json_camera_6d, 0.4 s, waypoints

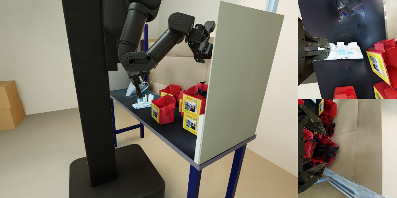R 359 -185 860, 61 35 71, 68 23 -69, 95. L -76 -12 1314, 20 93 32, 35 23 -91, 0. Camera 489, 0 -95 -32
{"right": {"position": [0.359, -0.185, 0.860], "rotation": [0.413, -0.905, 0.100, 0.680, 0.234, -0.695], "gripper": 0.095}, "left": {"position": [-0.076, -0.012, 1.314], "rotation": [0.914, -0.295, 0.280, 0.353, 0.233, -0.906], "gripper": 0.000}}

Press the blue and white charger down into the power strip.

{"right": {"position": [0.359, -0.185, 0.860], "rotation": [0.413, -0.905, 0.100, 0.680, 0.234, -0.695], "gripper": 0.095}, "left": {"position": [-0.076, -0.016, 1.308], "rotation": [0.913, -0.294, 0.284, 0.356, 0.233, -0.905], "gripper": 0.000}}
